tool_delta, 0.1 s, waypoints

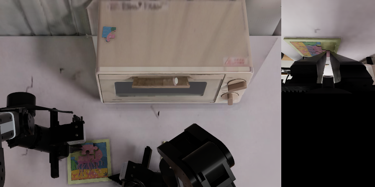R -66 1100 262, -92 34 19, -20 0 -98, 0. L -158 1088 336, 63 78 5, -9 1 100, 7. Camera 1112, 0 91 41, 100 0 0

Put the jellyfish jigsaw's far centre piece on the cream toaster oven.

R500500500501501501500 L498501499500498500493
